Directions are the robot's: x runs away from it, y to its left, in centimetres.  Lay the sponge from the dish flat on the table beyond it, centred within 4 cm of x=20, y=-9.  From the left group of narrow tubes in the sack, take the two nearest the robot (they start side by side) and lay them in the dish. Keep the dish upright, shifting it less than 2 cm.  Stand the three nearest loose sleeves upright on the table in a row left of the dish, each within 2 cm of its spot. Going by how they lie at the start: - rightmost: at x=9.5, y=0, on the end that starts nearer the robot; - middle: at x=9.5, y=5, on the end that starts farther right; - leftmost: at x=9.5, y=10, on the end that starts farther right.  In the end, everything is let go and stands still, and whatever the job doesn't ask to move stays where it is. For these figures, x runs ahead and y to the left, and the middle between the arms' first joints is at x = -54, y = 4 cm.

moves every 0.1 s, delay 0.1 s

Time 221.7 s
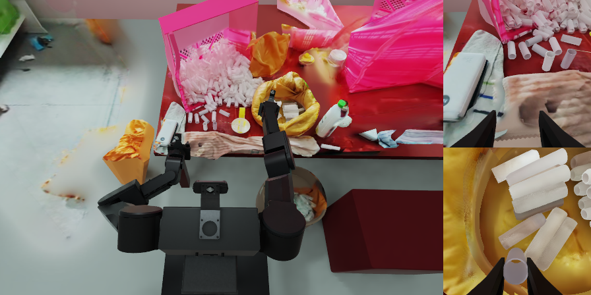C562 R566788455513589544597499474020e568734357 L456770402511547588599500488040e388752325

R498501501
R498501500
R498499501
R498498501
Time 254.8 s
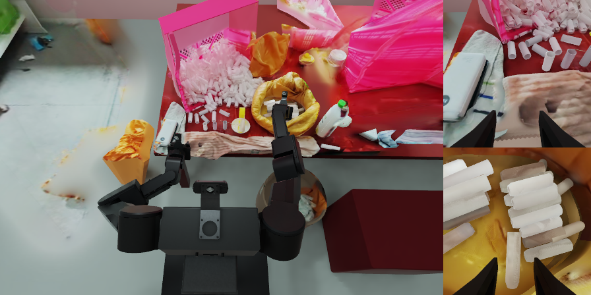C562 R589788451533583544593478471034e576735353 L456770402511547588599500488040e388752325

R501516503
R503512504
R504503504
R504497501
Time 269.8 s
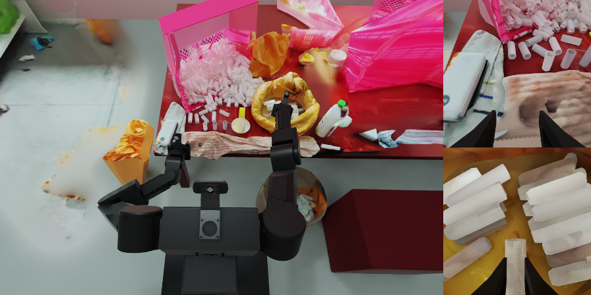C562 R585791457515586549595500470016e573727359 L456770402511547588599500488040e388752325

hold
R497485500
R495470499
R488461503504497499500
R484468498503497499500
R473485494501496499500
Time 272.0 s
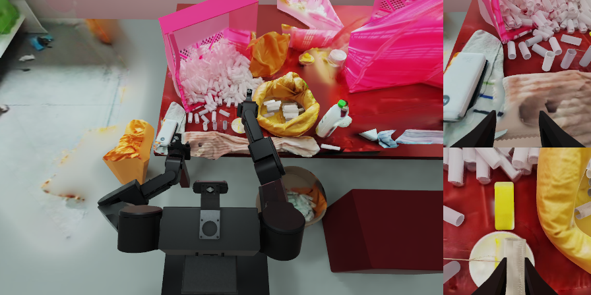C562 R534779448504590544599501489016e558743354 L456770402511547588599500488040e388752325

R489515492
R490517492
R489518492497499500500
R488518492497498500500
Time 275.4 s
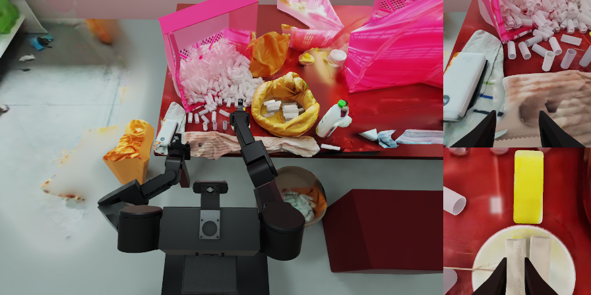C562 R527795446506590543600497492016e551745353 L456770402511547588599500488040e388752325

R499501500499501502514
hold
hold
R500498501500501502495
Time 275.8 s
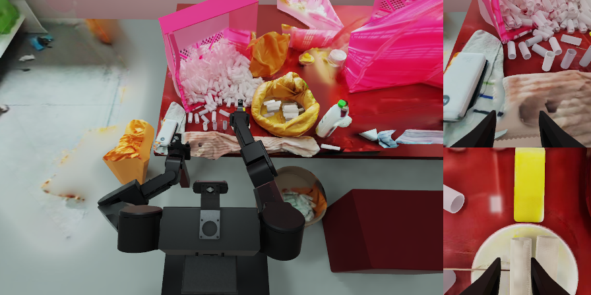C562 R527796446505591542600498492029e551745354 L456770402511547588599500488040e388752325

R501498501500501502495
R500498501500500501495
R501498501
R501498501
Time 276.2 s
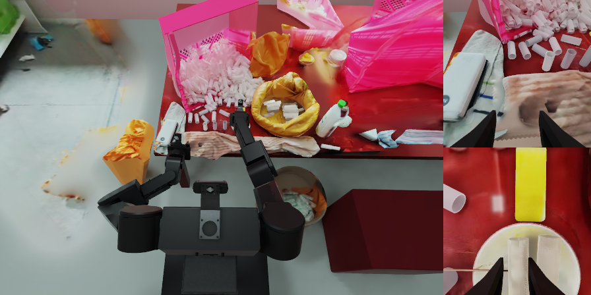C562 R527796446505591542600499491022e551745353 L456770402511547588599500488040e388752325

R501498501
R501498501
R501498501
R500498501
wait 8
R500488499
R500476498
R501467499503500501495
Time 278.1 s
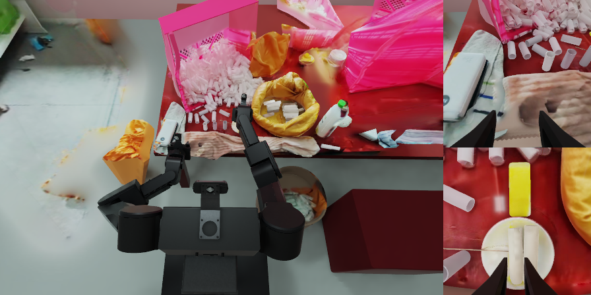C562 R531783443504591542599501488014e557747351 L456770402511547588599500488040e388752325

R530496483502505499495
R531493484502505499495
R534492485502505499495
R536498484502506499500
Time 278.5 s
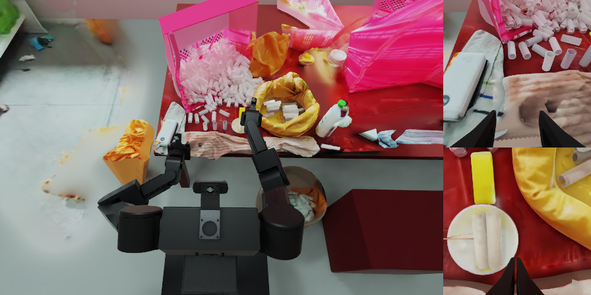C562 R542782436508590542598500481001e565751345 L456770402511547588599500488040e388752325

R536502484502507500500
R531504485501506500500e524505484
R532506486502505499500e524503485
R533507487502504499500
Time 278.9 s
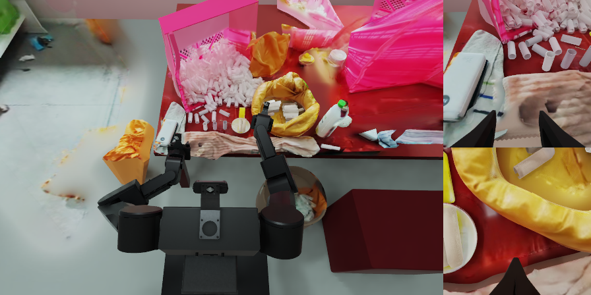C562 R558782431513589543596500470000e574754338 L456770402511547588599500488040e388752325

R527511486500504499500
R527514486500505500500
R528511489501505500500
R523510491500504501500
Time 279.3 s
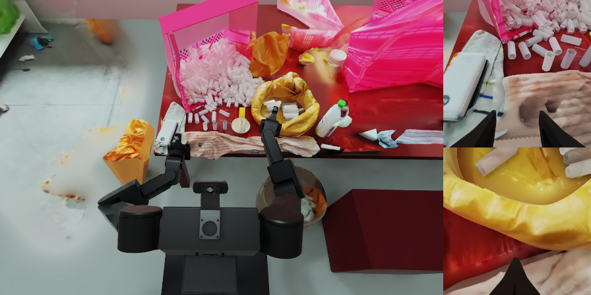C562 R567785426517589543594499466000e579755334 L456770402511547588599500488040e388752325

R513514496
R505517501
R504517499499502500500
R506517500497502500500
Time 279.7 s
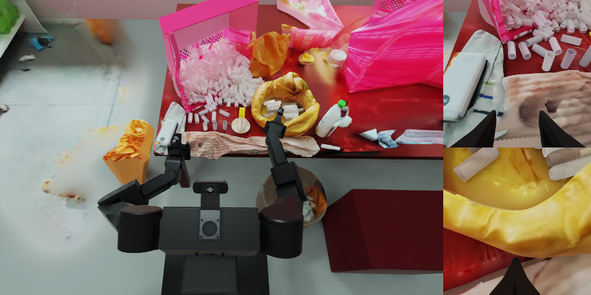C562 R572788427518587545593500464000e582756331 L456770402511547588599500488040e388752325

R504513504e501495505
R502509504e501495506
R503501507
R502497510
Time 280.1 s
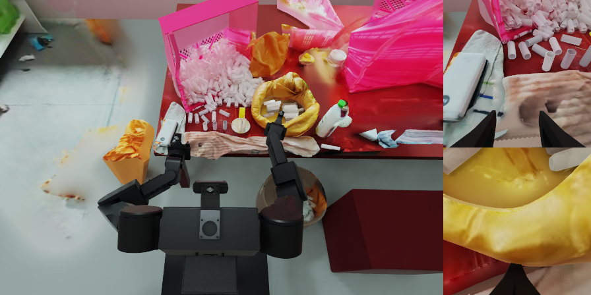C562 R573793427517589543593500463000e581755332 L456770402511547588599500488040e388752325

R502499509
R502500509
R501501509
R500502508
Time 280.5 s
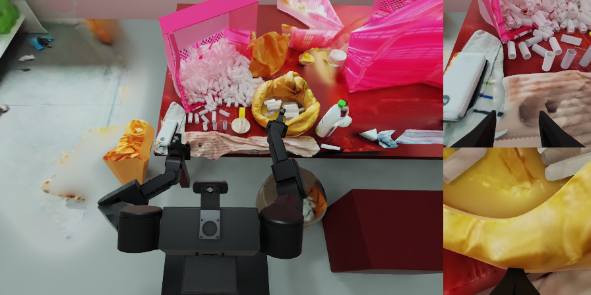C562 R575791430518588543593499462000e581754334 L456770402511547588599500488040e388752325

R499502504
R498503501
R498503501
R498503501
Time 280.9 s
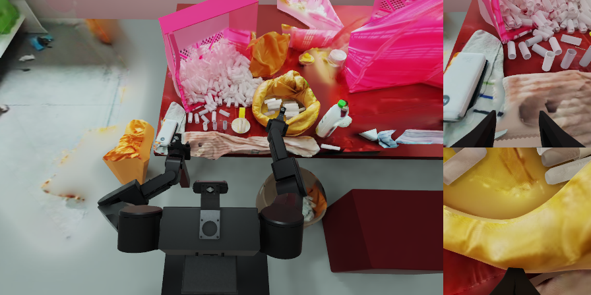C562 R576791431519588543593499462000e581753335 L456770402511547588599500488040e388752325

R498503501
R498503500
R498503499
R498502499
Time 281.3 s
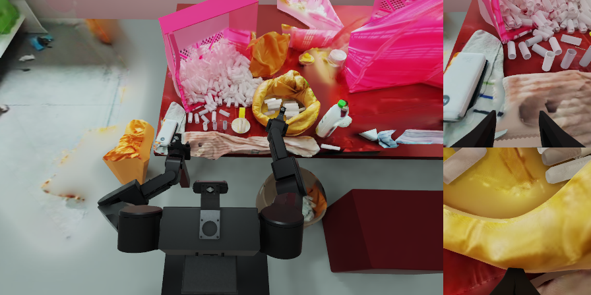C562 R576792431518589543592499462000e581752336 L456770402511547588599500488040e388752325

hold
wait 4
R498493496501499500500
R497487491
R497478485504494499500
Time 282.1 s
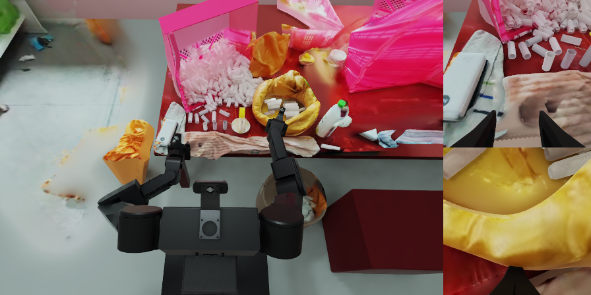C562 R574791431517589542593500462000e582753335 L456770402511547588599500488040e388752325

R498474479505490499500
R504479469505489498500
R500484466506488499500
R498490469505490499500
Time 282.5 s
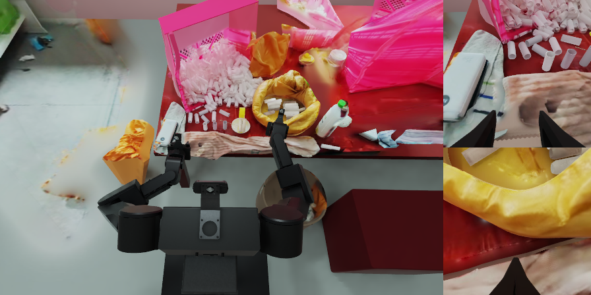C562 R571784421511587548597501477000e589755325 L456770402511547588599500488040e388752325

R499493468505491499500
R500491466506490500500
R501492462505490499500e528498462
R502496462505490499500e527495462
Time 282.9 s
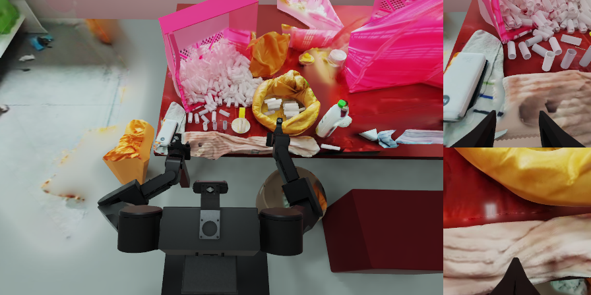C562 R569784409504585552599501489000e595757314 L456770402511547588599500488040e388752325

R500496464506489498500
R498501467503491499500
R499510474502494500500
R503514483504497499500
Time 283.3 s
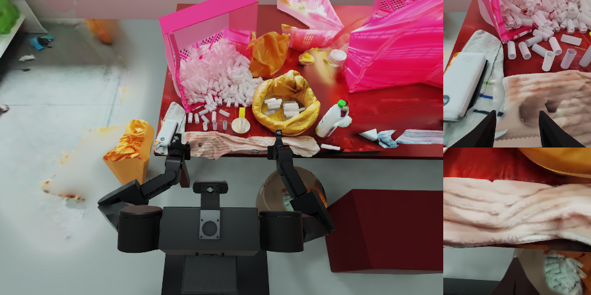C562 R568786397498583556600501503000e602756301 L456770402511547588599500488040e388752325

R504513486
R505515491
R505513499
R505517497
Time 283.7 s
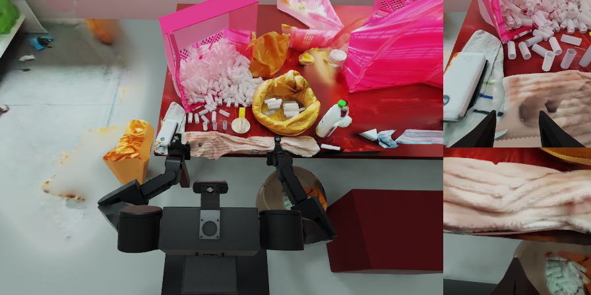C562 R567791394496580559600500506000e603757296 L456770402511547588599500488040e388752325

R507519498
R504515502
R501512504
R500507506
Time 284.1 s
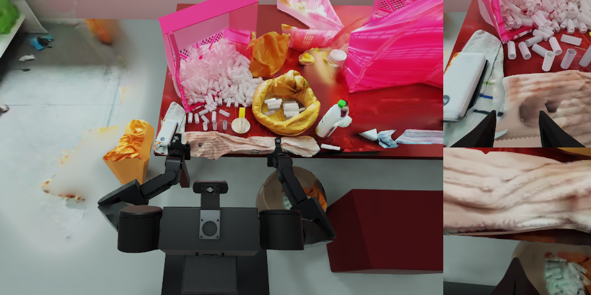C562 R568796394497581559600500505000e602758295 L456770402511547588599500488040e388752325

R502502508
R502497512
R501495512
R500496510
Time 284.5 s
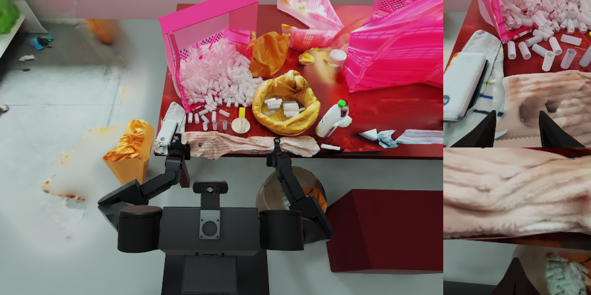C562 R568798396497582558600500505000e601759297 L456770402511547588599500488040e388752325

R501498506
R502498504
R503497504
R502497504
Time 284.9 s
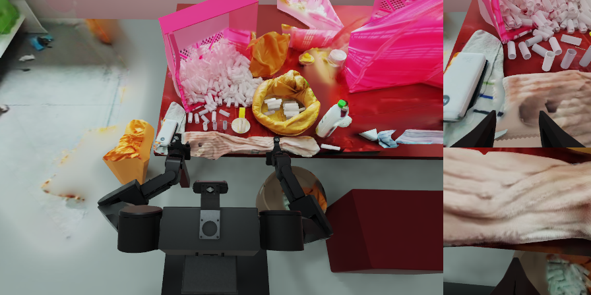C562 R568798397497582558600500505000e600759298 L456770402511547588599500488040e388752325

R502497504
R502497503
R501498501
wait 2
R499498503
R497497506
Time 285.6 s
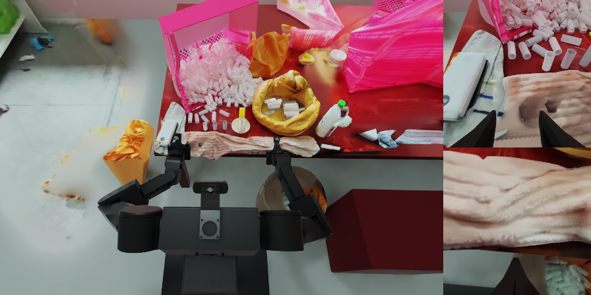C562 R568798398498581558600500505000e600759299 L456770402511547588599500488040e388752325

R494498507
R493500506
R496502502
R497501503
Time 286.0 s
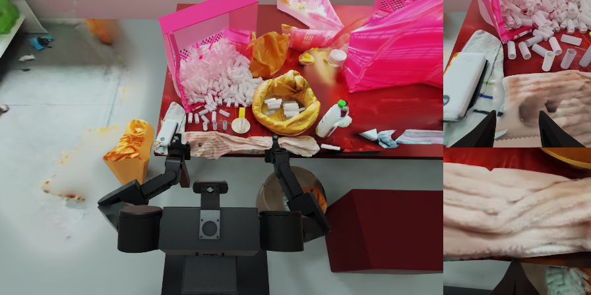C562 R566797400497581559600500505000e599759301 L456770402511547588599500488040e388752325

R496501504
R496500504
R496500504
R496501504
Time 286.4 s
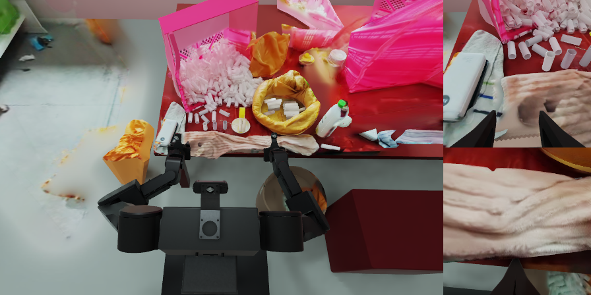C562 R565797402497581559600500505000e598760303 L456770402511547588599500488040e388752325

R496501503
R497501501
hold
hold
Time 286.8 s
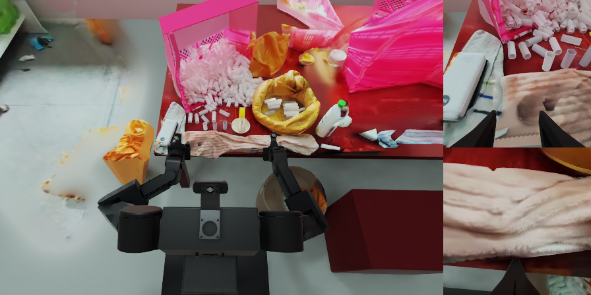C562 R564797402497581559600500505000e597760303 L456770402511547588599500488040e388752325

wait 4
R500494495
R501489490
R500479487504501500530
R498470485507501501530
R497466481509502501540
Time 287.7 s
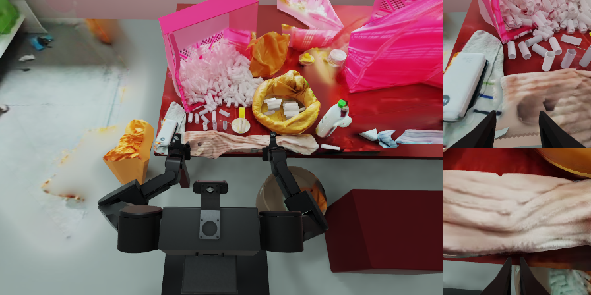C562 R562792401498580560600500504017e597760303 L456770402511547588599500488040e388752325

R497459483512504500524
R491455484514503501513
R488454484515503502500
R492472487509502501500
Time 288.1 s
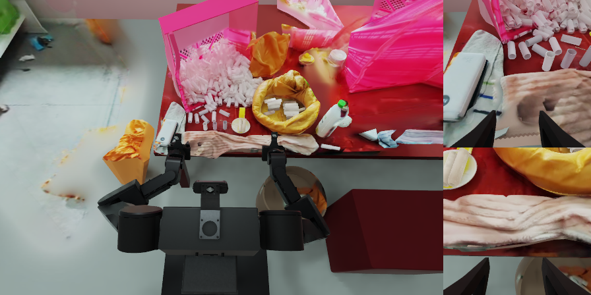C562 R561777397503569572600498497050e598761298 L456770402511547588599500488040e388752325

R494490491503500502500
R500501494
R501502494
R502502493
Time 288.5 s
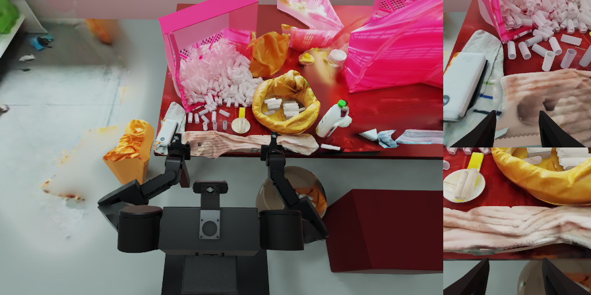C562 R559772396503565576600499496050e597762297 L456770402511547588599500488040e388752325

R502502494
R502500496
R501498498
R501499498
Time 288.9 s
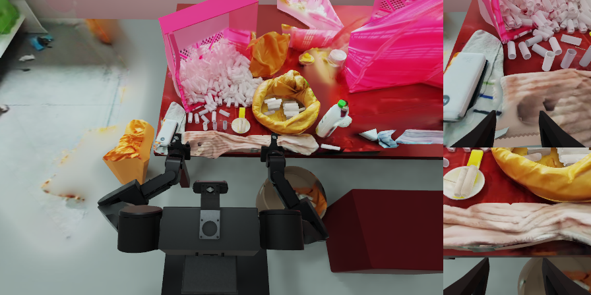C562 R559773394503565576600499496050e597762296 L456770402511547588599500488040e388752325

hold
hold
hold
hold
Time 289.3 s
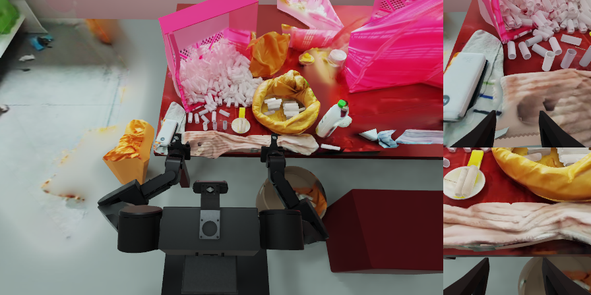C562 R559773394503565576600500496050e597762295 L456770402511547588599500488040e388752325

hold
hold
hold
hold
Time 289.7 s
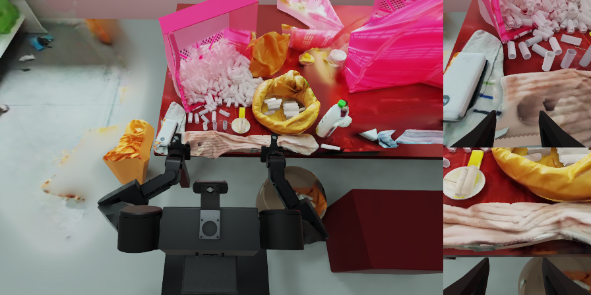C562 R559773394503565576600500496050e597762295 L456770402511547588599500488040e388752325

hold
hold
hold
hold
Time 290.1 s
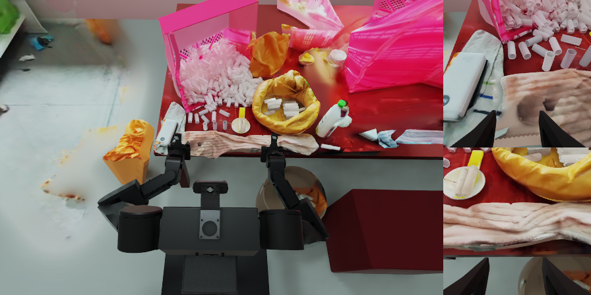C562 R559773394503565576600500496050e597762295 L456770402511547588599500488040e388752325

hold
hold
